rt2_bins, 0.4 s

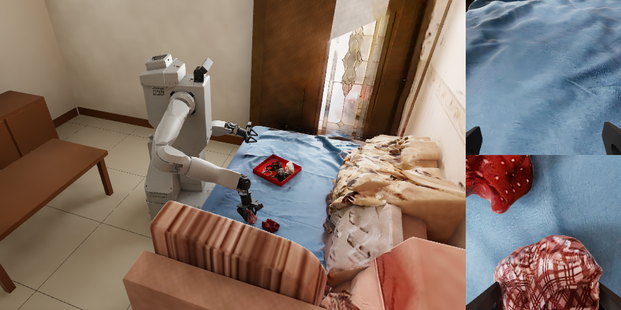R 475 -563 49, 25 -21 -95, -63 -78 1, 66. L 445 244 73, 94 0 -34, -1 -100 -2, 89. Base. Camera 548 -1788 1302, -11 82 -56, 99 14 0

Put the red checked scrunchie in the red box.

0 130 137 136 129 128 133 83 128 128 128 128 128 128 2 128 128 128
